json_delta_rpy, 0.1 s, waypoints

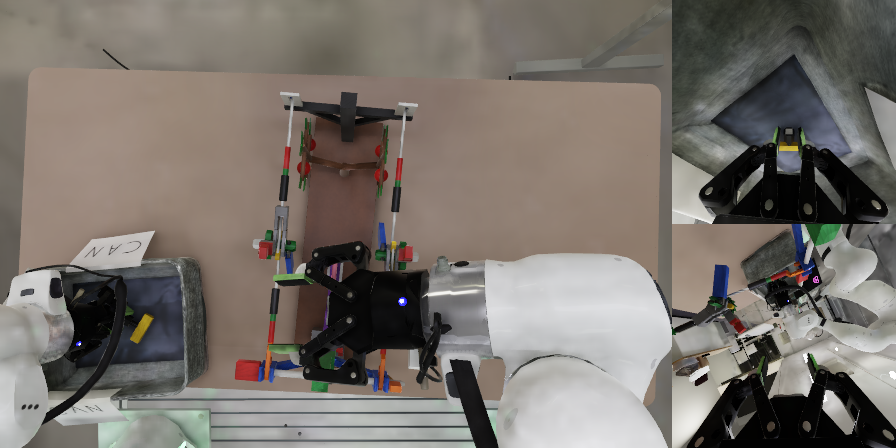R 370 65 361, -8 93 -36, -93 6 36, 70. L 306 405 26, -7 -13 -99, 83 -55 1, 32. Camera 455 -8 852, 2 2 -100, -1 -100 -2

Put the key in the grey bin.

{"right": {"position": {"x": 0.2, "y": -0.4, "z": -0.2}, "rotation": {"roll": 0.2, "pitch": 0.7, "yaw": -0.3}}, "left": {"position": {"x": 1.2, "y": 2.0, "z": 27.5}, "rotation": {"roll": 0.0, "pitch": -0.1, "yaw": 0.0}}}
